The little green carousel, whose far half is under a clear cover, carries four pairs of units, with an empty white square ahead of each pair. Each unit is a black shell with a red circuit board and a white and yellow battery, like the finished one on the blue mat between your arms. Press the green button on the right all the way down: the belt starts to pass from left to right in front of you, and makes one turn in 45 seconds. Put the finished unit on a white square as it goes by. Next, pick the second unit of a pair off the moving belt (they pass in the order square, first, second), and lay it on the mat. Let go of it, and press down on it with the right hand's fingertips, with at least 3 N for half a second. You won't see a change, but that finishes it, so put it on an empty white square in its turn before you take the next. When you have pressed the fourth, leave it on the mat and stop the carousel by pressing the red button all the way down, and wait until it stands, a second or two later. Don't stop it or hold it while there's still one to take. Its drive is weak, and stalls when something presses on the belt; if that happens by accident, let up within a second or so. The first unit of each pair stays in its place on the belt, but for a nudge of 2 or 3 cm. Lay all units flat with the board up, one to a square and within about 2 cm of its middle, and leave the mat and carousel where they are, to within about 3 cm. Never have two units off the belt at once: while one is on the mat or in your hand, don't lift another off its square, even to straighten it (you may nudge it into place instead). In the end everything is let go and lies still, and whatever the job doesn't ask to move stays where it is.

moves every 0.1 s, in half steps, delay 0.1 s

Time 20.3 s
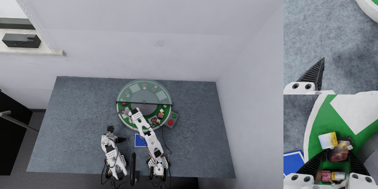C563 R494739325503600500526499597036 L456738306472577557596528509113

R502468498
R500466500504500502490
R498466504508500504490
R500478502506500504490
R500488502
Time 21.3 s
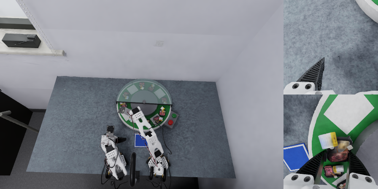C563 R495732325502600502526498597036 L456738306472577557596528509113

hold
hold
hold
hold
hold
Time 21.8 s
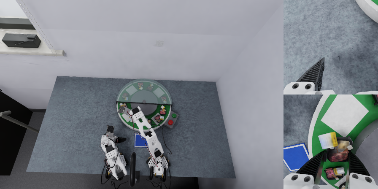C563 R495732325501600502526498597036 L456738306472577557596528509113

R507500480
R514500461498500498490
R525498427
R530498405
R533502388498498498490
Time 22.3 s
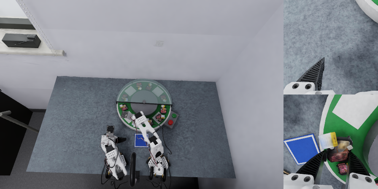C563 R501732312503600500527499596036 L456738306472577557596528509113

R533508386
R524518417
R515526443
R507536472
R500546490
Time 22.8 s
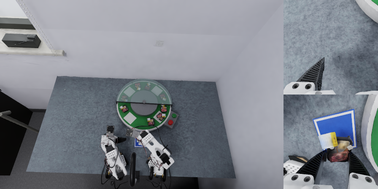C563 R507737294503600500526499597036 L456738306472577557596528509113

R498544496
R500538494
R500526496
R500518496
R500510494498498498516
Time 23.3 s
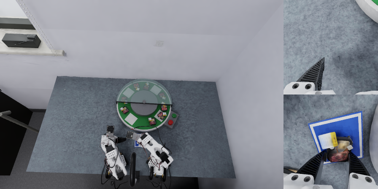C563 R506745294502600502526498597036 L456738306472577557596528509113

R500506490498498496516
R498496490498498498513
R498488490
R496482494
R496476500
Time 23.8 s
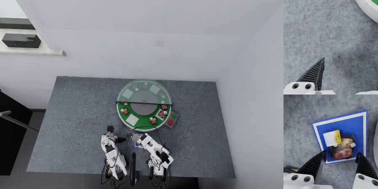C563 R507744292505600499526500597050 L456738306472577557596528509113

R496484500
R494492502
R496498500
R496498500
R496498500
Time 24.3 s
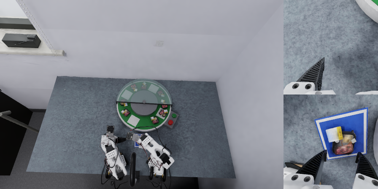C563 R507742292505600499526500597050 L456738306472577557596528509113

R496498500
hold
hold
hold
hold
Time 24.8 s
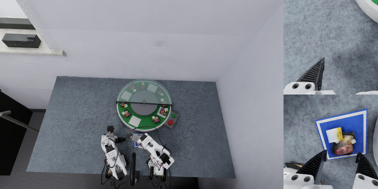C563 R506742292504600499525499597050 L456738306472577557596528509113

hold
hold
hold
R503502514500500500472
R503502528500500500472
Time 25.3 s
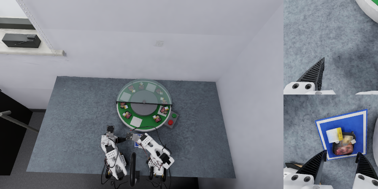C563 R506742292504600500524499597042 L456738306472577557596528509113

R506506534498502498460
R508510536498502498473
R507514522498502500486
R504516508
R506516496
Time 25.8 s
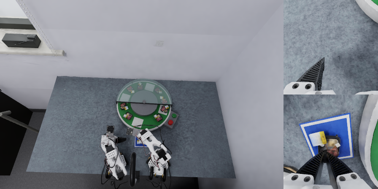C563 R506743299504600500525499597000 L456738306472577557596528509113

R510518490
R508516492
R508512494
R508512494
R508512494
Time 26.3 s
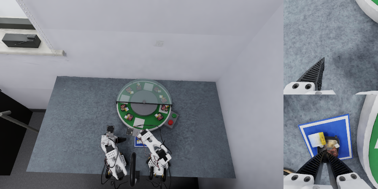C563 R506743299502600502525497597000 L456738306472577557596528509113

R508512494
R508512494
R508512494
R506512494
R508512494
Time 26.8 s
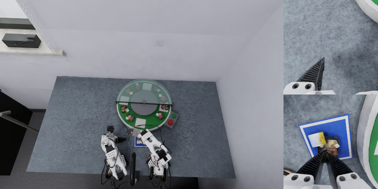C563 R506743299502600502525497597000 L456738306472577557596528509113

R508512494
R508512494
R508512494
R508512494
R508512494
